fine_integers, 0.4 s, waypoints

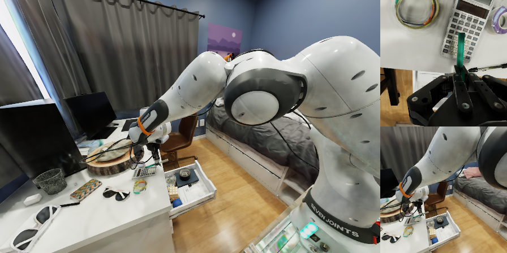R 565 439 61, 1 1 -100, 100 4 1, 8. Camera 1 476 523, 83 -40 -39, -44 -90 -1
56470,43910,6128,-21784,-22622,-226,786

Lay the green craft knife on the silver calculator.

57512,50193,5869,-22391,-22004,22,6
